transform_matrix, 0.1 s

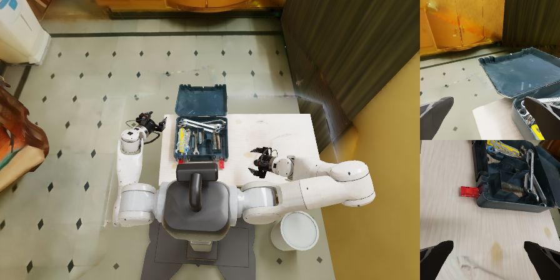R 284 -254 135, 43 53 -73, 89 -12 44, 81. L 528 224 166, 82 -38 -42, -42 -91 0, 82. Camera -199 -28 1311, 45 -1 -89, -1 -100 1
right matrix: -0.140 0.890 0.435 0.284 0.841 -0.124 0.526 -0.254 0.522 0.439 -0.731 0.135; gripper: 0.081
left matrix: 0.386 -0.422 0.820 0.528 -0.178 -0.906 -0.383 0.224 0.905 0.002 -0.425 0.166; gripper: 0.082

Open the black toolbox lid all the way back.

done
